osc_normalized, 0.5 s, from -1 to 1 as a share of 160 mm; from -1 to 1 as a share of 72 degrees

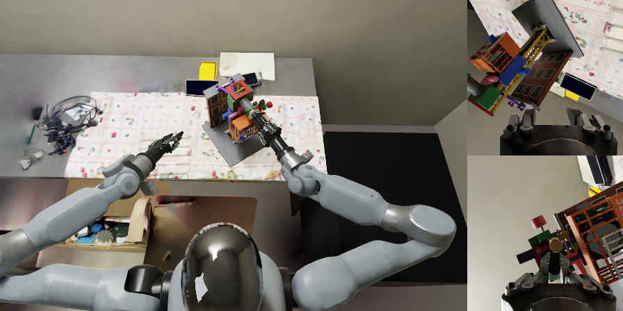R 575 -109 322, 86 52 -2, -25 39 -89, 19. L 520 177 304, 80 -40 -45, 14 85 -51, 50. Camera -1 -19 1221, 43 -1 -90, -2 -100 0

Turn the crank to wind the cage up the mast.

[0.001, 0.008, 0.006, 0.001, -0.001, 0.002, 0.33, 0.000, 0.000, 0.000, 0.000, 0.000, 0.000, 0.01]
